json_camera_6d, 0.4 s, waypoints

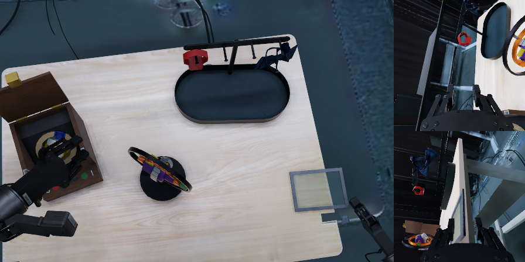R 385 176 1112, -50 -78 37, 26 27 93, 32. L -222 33 862, 63 -60 49, 16 72 67, 31. Camera 1121, 0 -30 -95
{"right": {"position": [0.385, 0.176, 1.112], "rotation": [0.826, -0.559, -0.069, 0.259, 0.267, 0.928], "gripper": 0.032}, "left": {"position": [-0.222, 0.033, 0.862], "rotation": [0.757, 0.347, -0.553, 0.163, 0.721, 0.674], "gripper": 0.031}}

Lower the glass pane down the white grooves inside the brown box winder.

{"right": {"position": [0.357, 0.160, 1.118], "rotation": [0.826, -0.560, -0.064, 0.255, 0.270, 0.929], "gripper": 0.032}, "left": {"position": [-0.223, 0.033, 0.862], "rotation": [0.757, 0.346, -0.554, 0.163, 0.721, 0.673], "gripper": 0.030}}
